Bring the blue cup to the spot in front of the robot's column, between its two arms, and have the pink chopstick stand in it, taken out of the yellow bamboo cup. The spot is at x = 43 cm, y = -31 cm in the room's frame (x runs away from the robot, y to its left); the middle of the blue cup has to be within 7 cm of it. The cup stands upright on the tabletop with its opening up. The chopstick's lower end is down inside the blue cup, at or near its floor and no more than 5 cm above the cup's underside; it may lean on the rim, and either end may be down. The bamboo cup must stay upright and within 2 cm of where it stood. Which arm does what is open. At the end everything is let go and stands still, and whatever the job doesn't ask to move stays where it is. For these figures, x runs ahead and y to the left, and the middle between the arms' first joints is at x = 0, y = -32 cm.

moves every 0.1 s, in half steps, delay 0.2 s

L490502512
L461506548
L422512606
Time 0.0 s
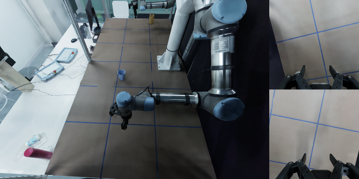C555 R502708739501600502486498599088 L484705325500600494527506596087

L383522680502502502500
L354532760504502503500
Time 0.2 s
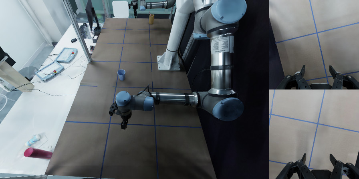C555 R502708739501600502486498599088 L483705327500600494527505596087

L379530724
L378538785506502501500
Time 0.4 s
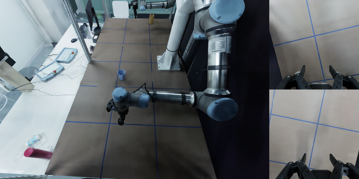C555 R502708739501600502486498599088 L478706333500600494527505596087

L417530717
L419540784510502500500
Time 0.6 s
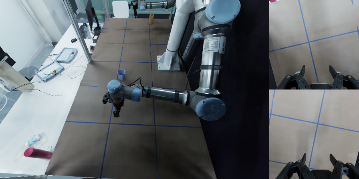C555 R502708739501600502486498599088 L469708348499600495528505596087

L444532722508500501500
L452540794512500500500
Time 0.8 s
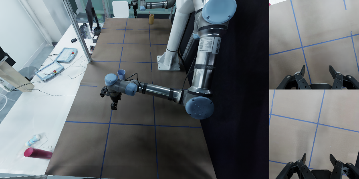C555 R502708739501600502486498599088 L462711366499600496528504596087

L470530728508500499500
L483538791513500498500
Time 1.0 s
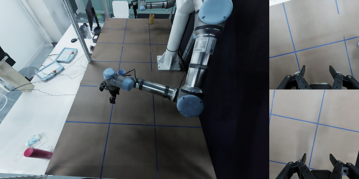C555 R502708739501600502486498599088 L458712378499600498528502596087

L493528724511500498500
L508532774513500496500
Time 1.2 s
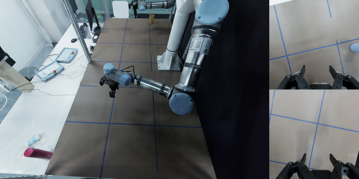C555 R502708739501600502486498599088 L456714393499600500528500596087

L512522707511500496500
L525524738513498494500
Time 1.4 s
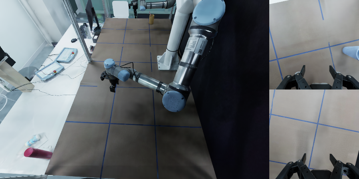C555 R502708739501600502486498599088 L455716409500600502528498596087

L534520732513498494500
L535516703511498496500
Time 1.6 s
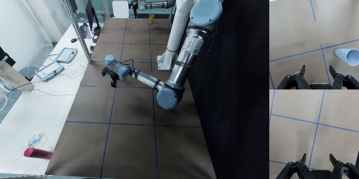C555 R502708739501600502486498599088 L455718426501600505528495596087

L528512649509498497500
L520506593
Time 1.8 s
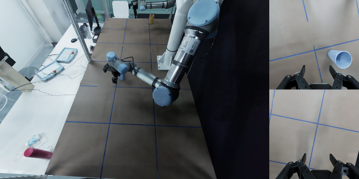C555 R502708739501600502486498599088 L457720440502600508528492596087

L511504551
L506502525
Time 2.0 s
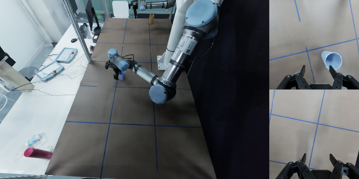C555 R502708739501600502486498599088 L459720450503599510527490596087

L502500513
L501500506
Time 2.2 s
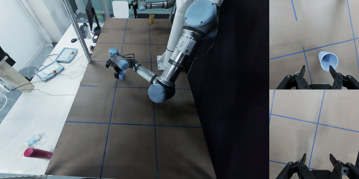C555 R502708739501600502486498599088 L460721454503599511527489596087

hold
hold
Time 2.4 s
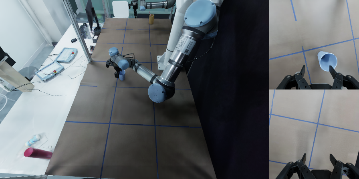C555 R502708739501600502486498599088 L460721455503599511527489596087

hold
hold
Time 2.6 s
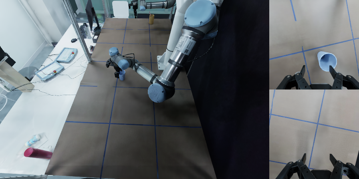C555 R502708739501600502486498599088 L460721455503599511527489596087

hold
L496504509498502498460
L493508519498502498460
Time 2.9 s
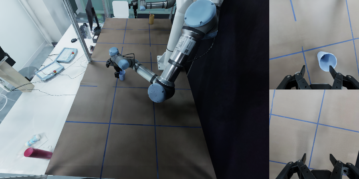C555 R502708739501600502486498599088 L460721455503599511527489596087

L492510521498502498460
L495520519
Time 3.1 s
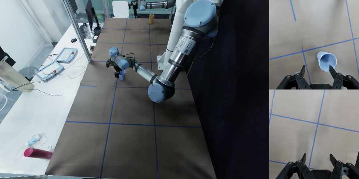C555 R502708739501600502486498599088 L460721455503599511527489596087

L497528518500500500470
L498528514500500500484
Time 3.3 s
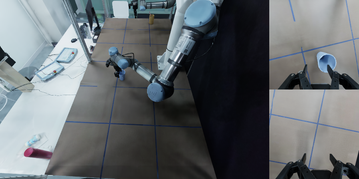C555 R502708739501600502486498599088 L459721457503599510527489596068

L500534510
L501540508
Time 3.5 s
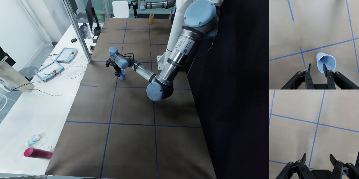C555 R502708739501600502486498599088 L459722457503599510528489596047

L501536506
L501534504
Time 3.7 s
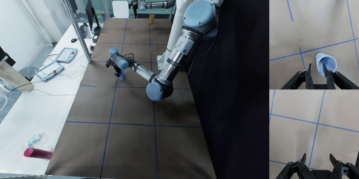C555 R502708739501600502486498599088 L459724458503599510527489596045

L501532504
L502522502500500500460
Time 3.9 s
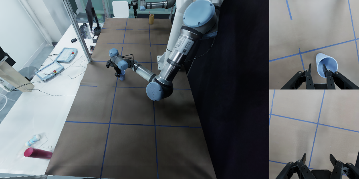C555 R502708739501600502486498599088 L459727459503599510527489596045

L502516502500500500460
L500508500500500500460
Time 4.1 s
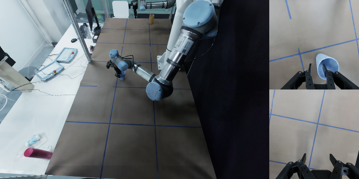C555 R502708739501600502486498599088 L459729459503599510527489596045

L500504500
L500502500500500500467
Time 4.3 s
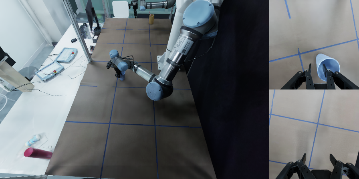C555 R502708739501600502486498599088 L459730459503599510528489596038

L500502500500500500481
L500502500500500500494
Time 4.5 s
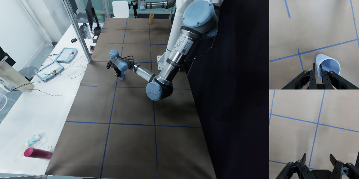C555 R502708739501600502486498599088 L459730459503599510528489596018

L500502500500500500495
L500502500498500500495
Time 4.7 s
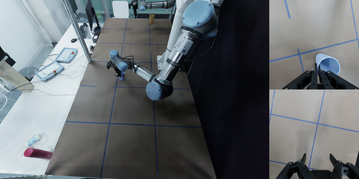C555 R502708739501600502486498599088 L459730459503599511528489595005

hold
hold
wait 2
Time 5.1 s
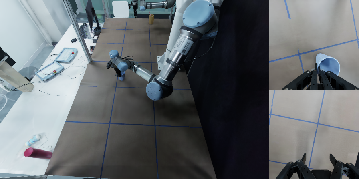C555 R502708739501600502486498599088 L459730459503599510528489596005

L498488502
L495474505
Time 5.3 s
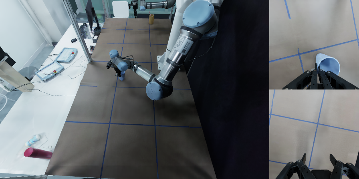C555 R502708739501600502486498599088 L459730459503599510528489596005

L485432516
L475390526
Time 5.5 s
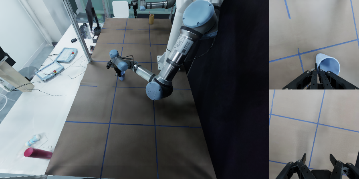C555 R502708739501600502486498599088 L459730459503599510528490596005

L465356534
L462334542
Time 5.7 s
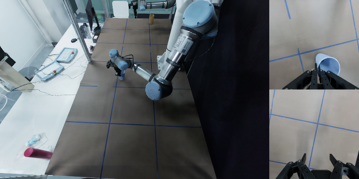C555 R502708739501600502486498599088 L458728460503599509528490596005

L470368533
L480406523
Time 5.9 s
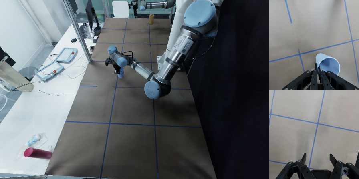C555 R502708739501600502486498599088 L456720462503599509528490596005

L488444512
L493470505
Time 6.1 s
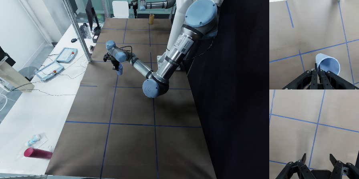C555 R502708739501600502486498599088 L454711464503599509528490596005

L496484501
L498490502
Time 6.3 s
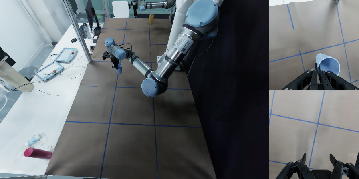C555 R502708739501600502486498599088 L454707465503599509528490596005

hold
hold
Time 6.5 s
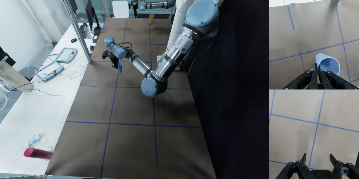C555 R502708739501600502486498599088 L453706466503599510528490596005

hold
L500506498
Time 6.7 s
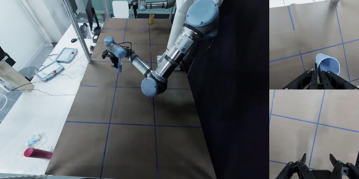C555 R502708739501600502486498599088 L453705466503599510528490596005

L500506498
L500506498
L502506498
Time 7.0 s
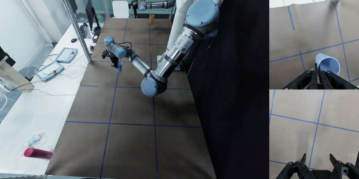C555 R502708739501600502486498599088 L453705466503599510528490596005

L502506498
L502504498
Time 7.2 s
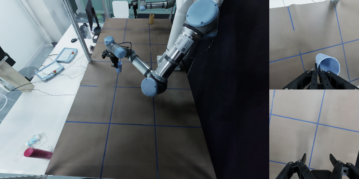C555 R502708739501600502486498599088 L453705466503599510528490595005

hold
hold
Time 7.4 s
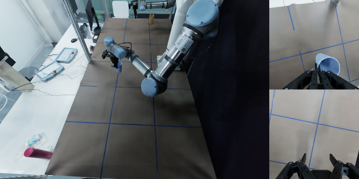C555 R502708739501600502486498599088 L453705466503599510528490596005

hold
hold
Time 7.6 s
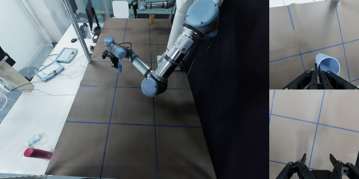C555 R502708739501600502486498599088 L453706466503599510528490596005

hold
L511508528
L545530599
L599558694498502500495
L593552683
L644566751
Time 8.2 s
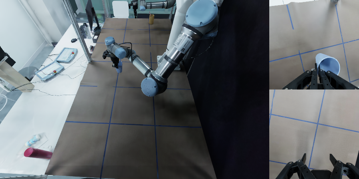C555 R502708739501600502486498599088 L454707467504599509527490596005

L618548696
L661552738504500501495
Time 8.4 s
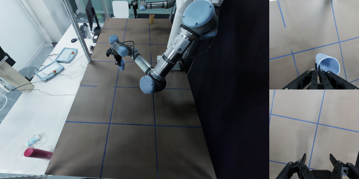C555 R502708739501600502486498599088 L461711481504600509528491596005

L626536681
L651534700508498501495
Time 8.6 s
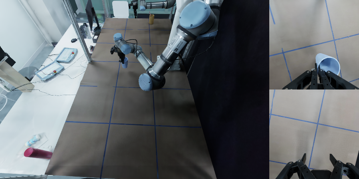C555 R502708739501600502486498599088 L467714492504600508528491596005

L638524675508498501495
L606516633506498501495
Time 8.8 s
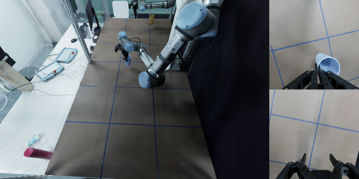C555 R502708739501600502486498599088 L476717504504600509528491596005

L572508588
L540502550
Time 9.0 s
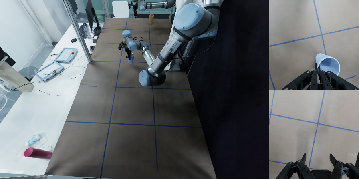C555 R502708739501600502486498599088 L486720517503599510528489596005

L520498526
L510496514
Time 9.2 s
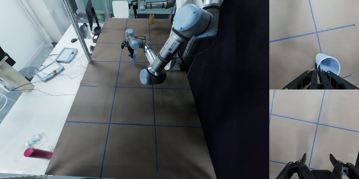C555 R502708739501600502486498599088 L491721523503599511527489596005

L505496509
L503496507
